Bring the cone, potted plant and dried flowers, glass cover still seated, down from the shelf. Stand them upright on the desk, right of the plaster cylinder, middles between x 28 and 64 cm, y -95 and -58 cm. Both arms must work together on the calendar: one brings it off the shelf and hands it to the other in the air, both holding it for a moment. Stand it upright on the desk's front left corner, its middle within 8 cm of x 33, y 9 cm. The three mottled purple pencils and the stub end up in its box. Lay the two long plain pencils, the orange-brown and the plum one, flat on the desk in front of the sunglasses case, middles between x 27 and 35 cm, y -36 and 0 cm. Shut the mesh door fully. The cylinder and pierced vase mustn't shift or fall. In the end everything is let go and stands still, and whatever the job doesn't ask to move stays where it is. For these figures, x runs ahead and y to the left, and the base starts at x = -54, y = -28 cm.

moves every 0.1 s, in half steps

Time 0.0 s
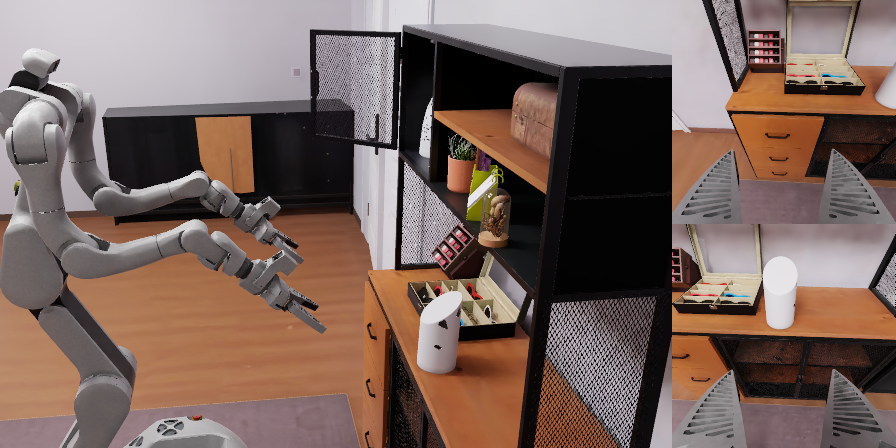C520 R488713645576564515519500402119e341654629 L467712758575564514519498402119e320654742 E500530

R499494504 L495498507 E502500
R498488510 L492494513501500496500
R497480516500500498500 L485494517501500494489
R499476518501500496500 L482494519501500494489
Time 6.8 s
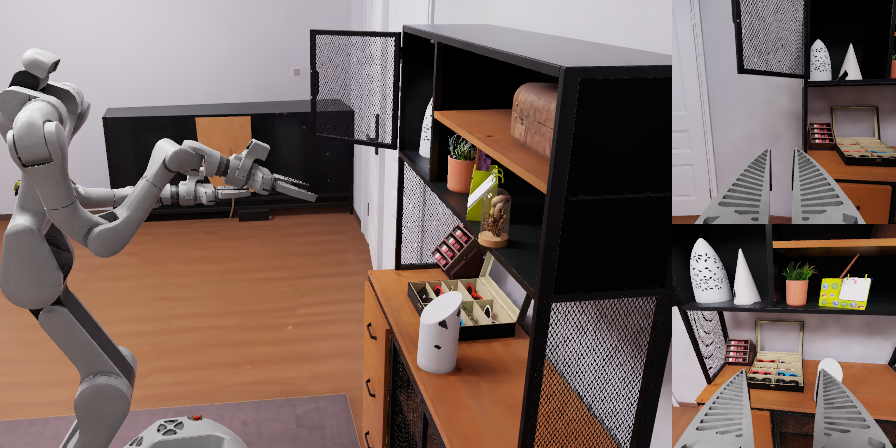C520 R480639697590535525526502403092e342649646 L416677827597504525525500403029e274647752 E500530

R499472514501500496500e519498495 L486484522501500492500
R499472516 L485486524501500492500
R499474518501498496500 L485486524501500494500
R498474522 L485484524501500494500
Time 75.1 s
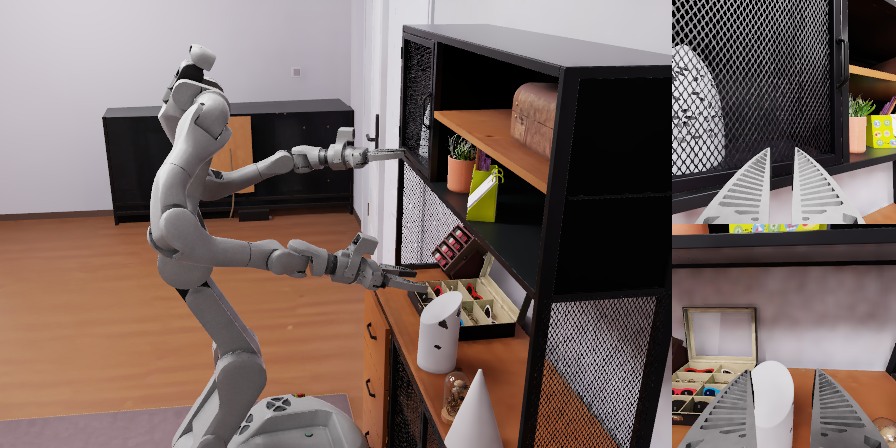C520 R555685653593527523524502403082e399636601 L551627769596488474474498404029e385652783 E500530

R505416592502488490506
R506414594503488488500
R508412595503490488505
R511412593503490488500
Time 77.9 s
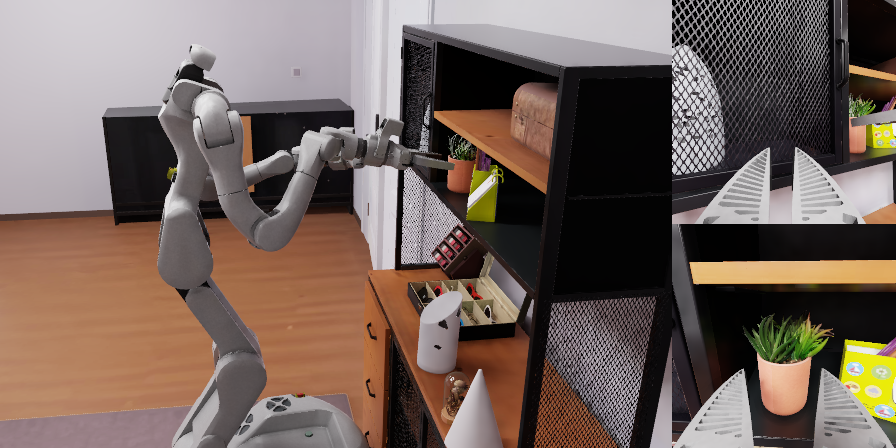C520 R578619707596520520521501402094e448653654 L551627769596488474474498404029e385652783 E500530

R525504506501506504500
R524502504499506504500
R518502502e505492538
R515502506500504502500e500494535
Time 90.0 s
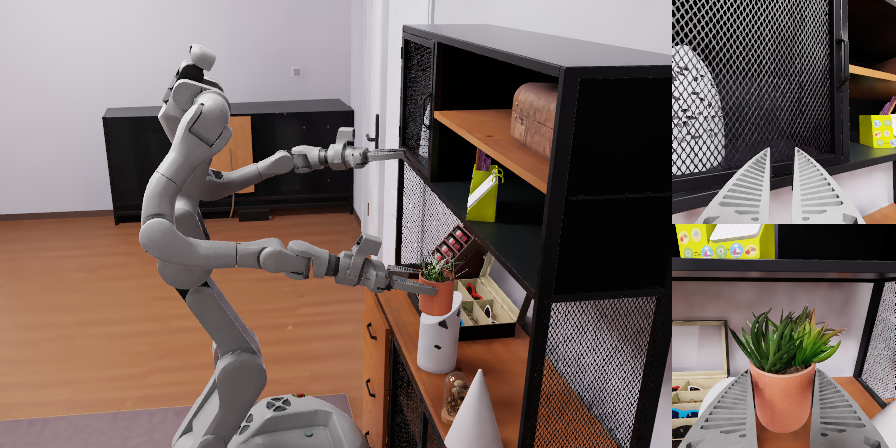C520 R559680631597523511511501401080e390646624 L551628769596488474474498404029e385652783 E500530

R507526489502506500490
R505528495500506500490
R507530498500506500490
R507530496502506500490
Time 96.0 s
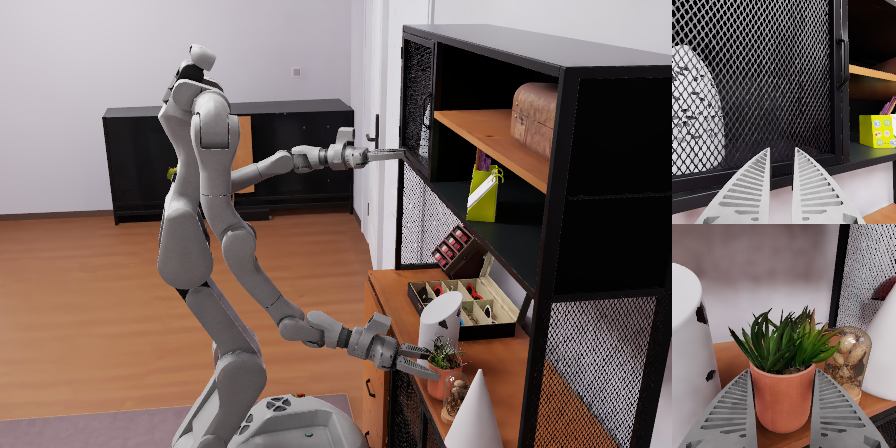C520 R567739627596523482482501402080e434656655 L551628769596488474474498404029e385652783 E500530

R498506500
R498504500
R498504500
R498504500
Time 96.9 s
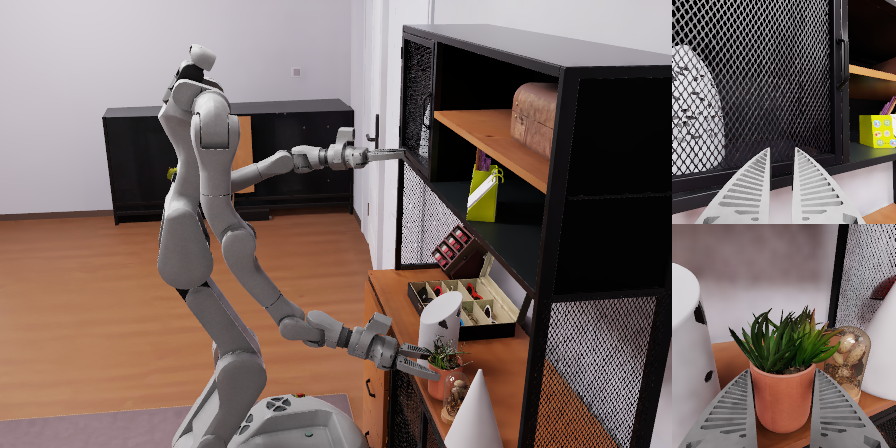C520 R567739627595523481481501402087e434656655 L551628769596488474474498404029e385652783 E500530

R498504501500500500517
R501498504
R505494503
R504494501
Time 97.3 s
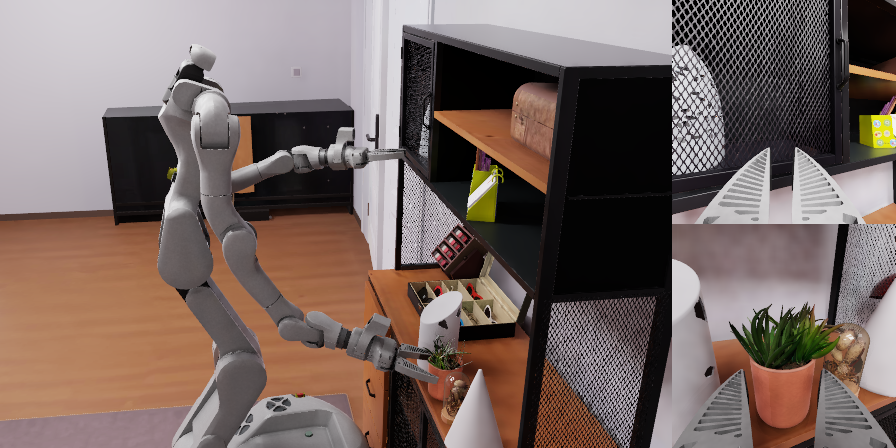C520 R566740627596523482481501402096e433656655 L551628769596488474474498404029e385652783 E500530

R504496501
R487494501
R474486504
R451468515500496502500
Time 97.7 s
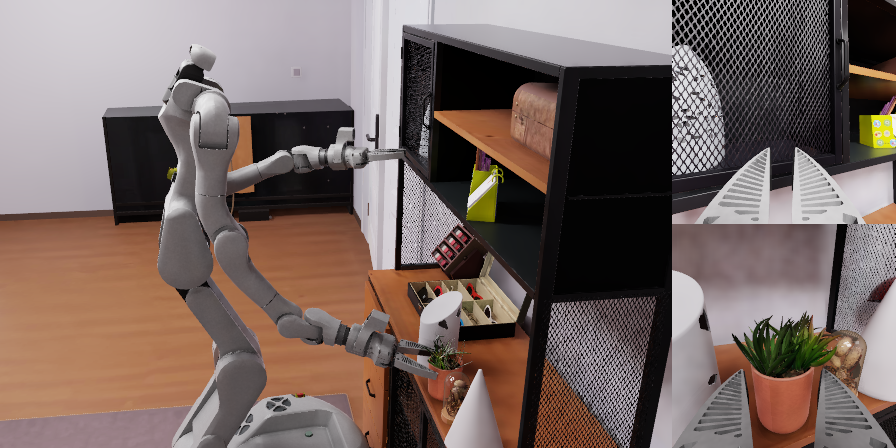C520 R565736628596522482481501402096e425656654 L551628769596488474474498404029e385652783 E500530

R435454522499494504500
R437440530499484504500
R448430537501474506500
R468420540501466506500
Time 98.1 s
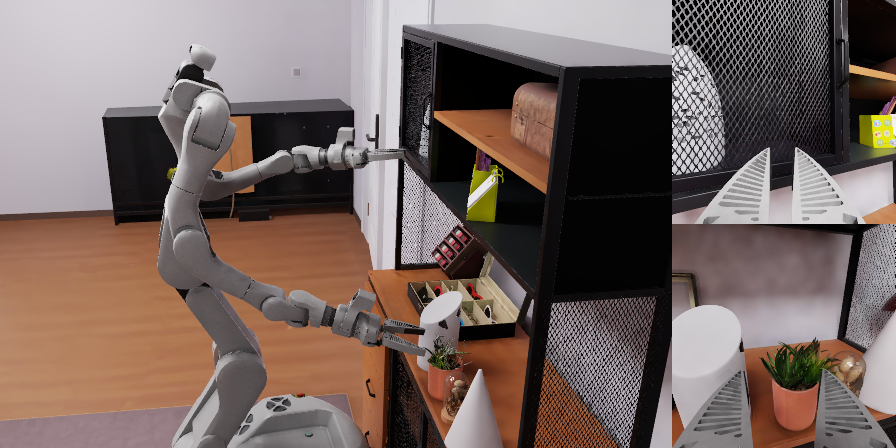C520 R556721635597524495494501400096e402654645 L551628769596488474474498404029e385652783 E500530

R480416542499462506500
R486412540499460506500
R488412542499460506500
R489410545499462506500
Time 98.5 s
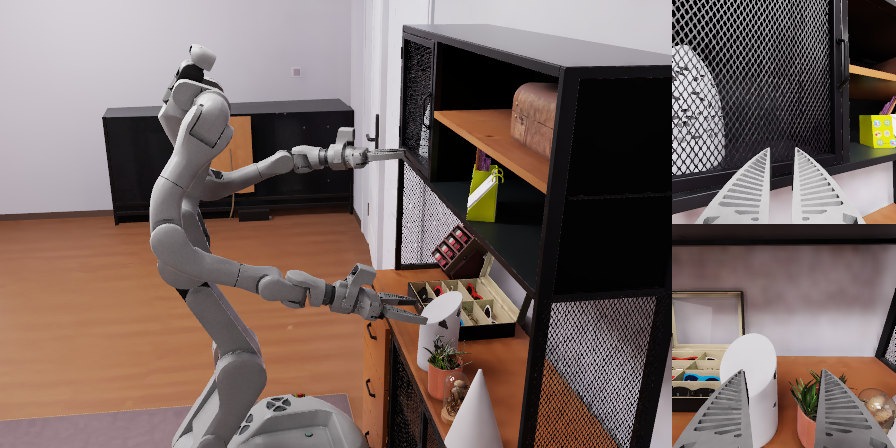C520 R554703644594527521521501402096e393649629 L551628769596488474474498404029e385652783 E500530

R493408548499464504500
R498404551500474498500
R504402550502484492500
R512396552505496489500
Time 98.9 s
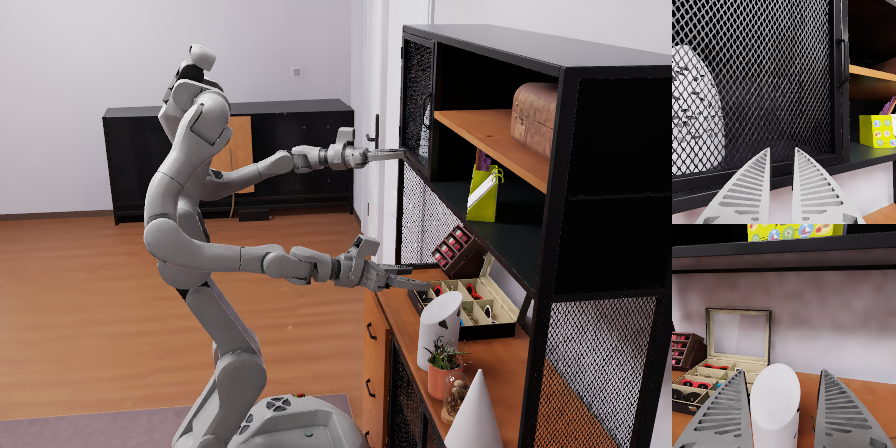C520 R555683653590525535536500407096e392645620 L551628769596488474474498404029e385652783 E500530

R518390552506502485500
R518388554506506483496e498514534
R520388552506506483500e503518540
R522386553508506483500
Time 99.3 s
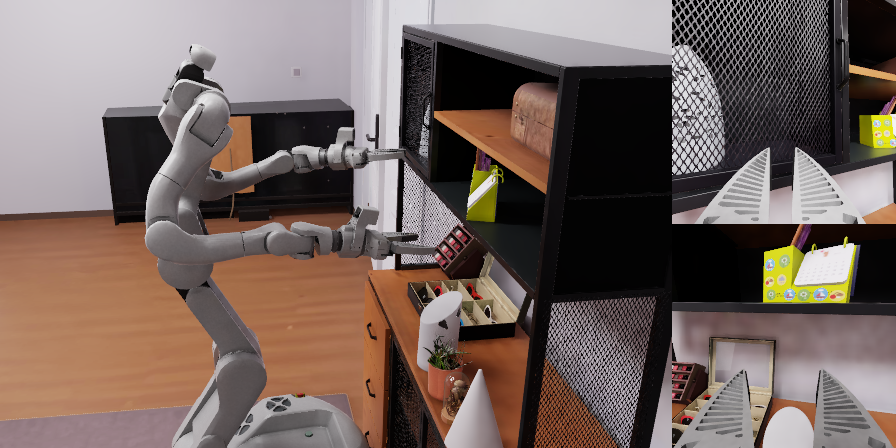C520 R558661663594513532532500405092e393648625 L551628769596488474474498404029e385652783 E500530

R525384551506508483500
R532384547505512487500
R539384544505516489500
R550384539501524494500
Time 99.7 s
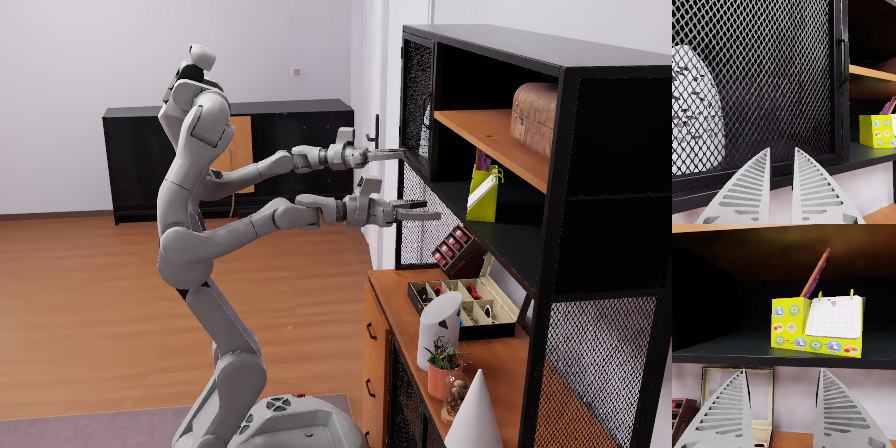C520 R565641672597506522522501403092e401652633 L551628769596488474474498404029e385652783 E500530

R558384534500530500500
R559386530502530500500
R557390526502528500500
R543416518500522500500
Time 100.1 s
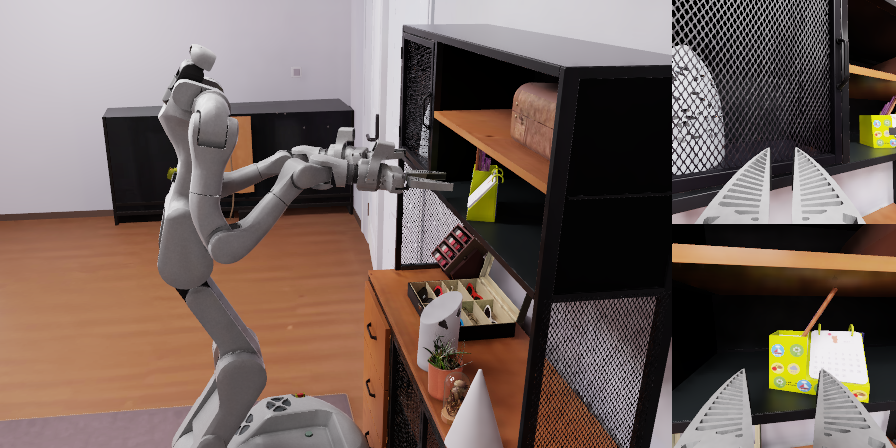C520 R575623678600508502502500400092e421657651 L551628769596488474474498404029e385652783 E500530

R529436515500514498500
R517472508502506500500
R507490504
hold
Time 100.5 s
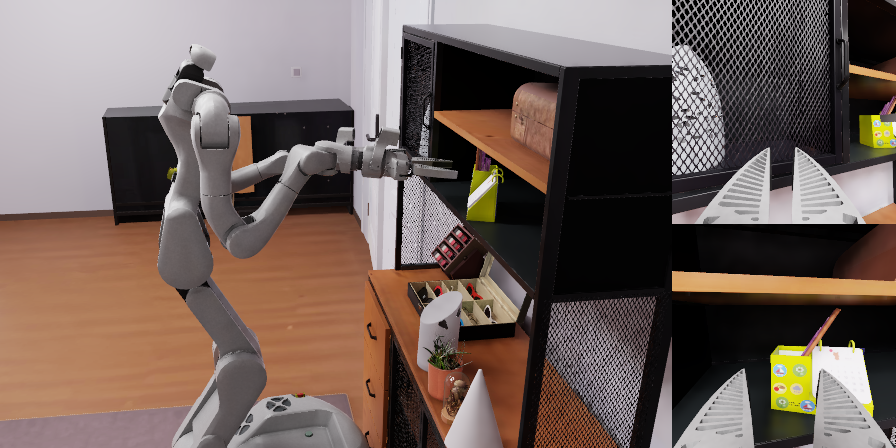C520 R577617679600508498498501400092e429656658 L551628769596488474474498404029e385652783 E500530

hold
hold
R511500498500504500500
R518502494500508500500
R524500495500510498500
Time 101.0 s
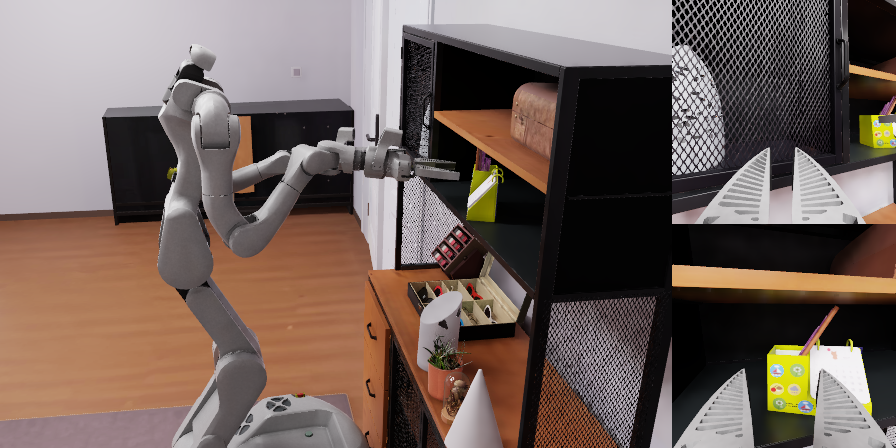C520 R580618678599509494494501400092e431656660 L551628769596488474474498404029e385652783 E500530

R528498496500512498500
R528500496500512498500
R526498496500510498500
R523498497500508500500
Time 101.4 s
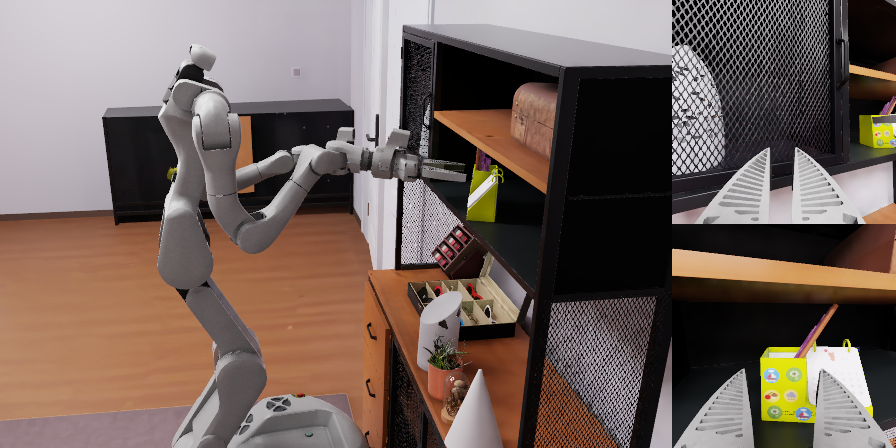C520 R585619676599508486486501401092e435655664 L551628769596488474474498404029e385652783 E500530

R521496499500508500500
R519496498500508498500
R515498499
R512498501500502500500e503494521
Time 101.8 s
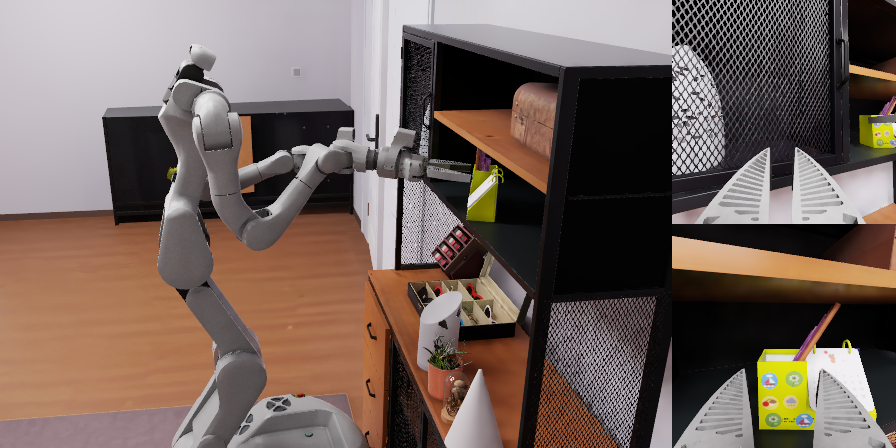C520 R588618675598508482482501402092e437653667 L551628769596488474474498404029e385652783 E500530

R513498499e503492523
R515502499500502500500
R513502497
R511498496
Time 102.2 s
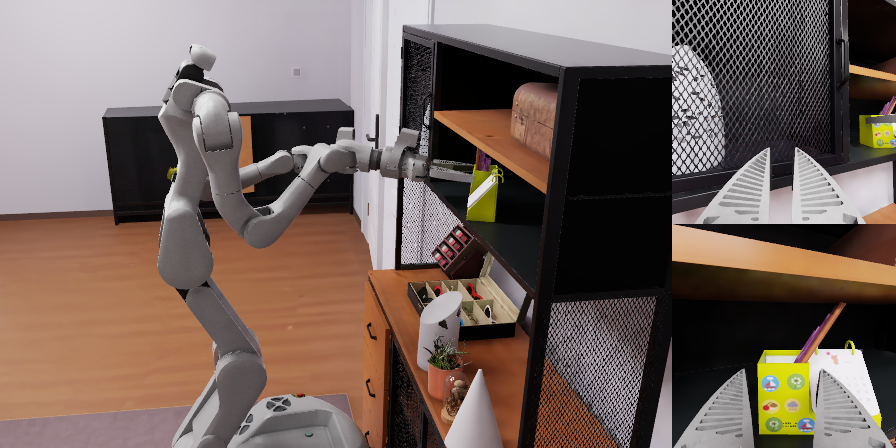C520 R590619675598508481481500402092e438652670 L551628769596488474474498404029e385652783 E500530

R512496495500504498500
R513498497
R509498498
R507496498
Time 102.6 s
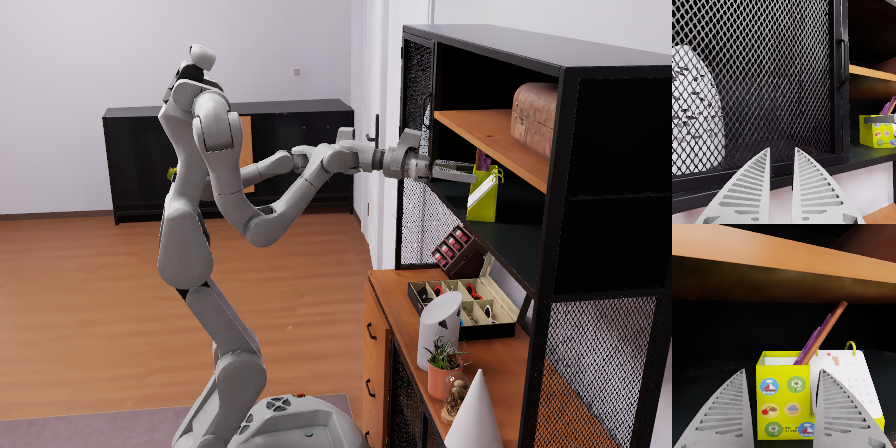C520 R592619675598508480480500402092e439652671 L551628769596488474474498404029e385652783 E500530

R509498496
R509498496
R506498499500500500460
R504498501500500500460
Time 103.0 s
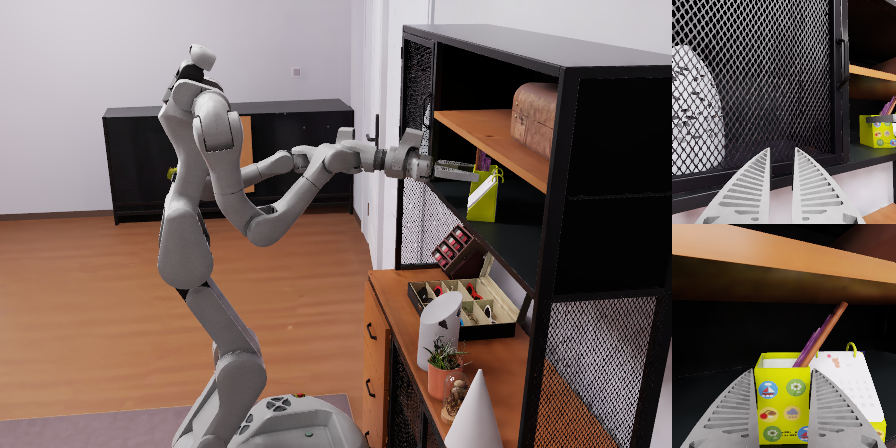C520 R593619674598508479479500402072e440652671 L551628769596488474474498404029e385652783 E500530

R502500500500500500460
R502500500500500500460
R502500500500500500460
R502500500500500500460
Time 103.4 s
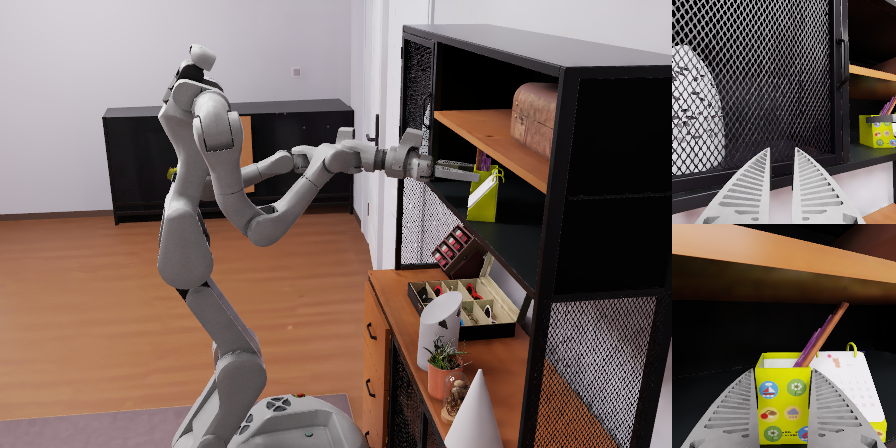C520 R593619675598508479479500402071e440652671 L551628769596488474474498404029e385652783 E500530

R500496500
R498494500
R496492499
R497490497
R497488497
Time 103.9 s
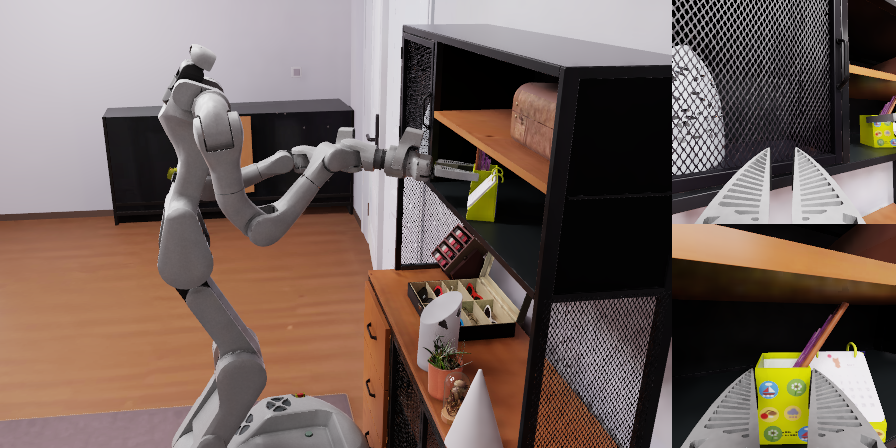C520 R592618675598508480479500402071e440651671 L551628769596488474474498404029e385652783 E500530

R498488500
R498492500
R500494500
R500494498
R499494498
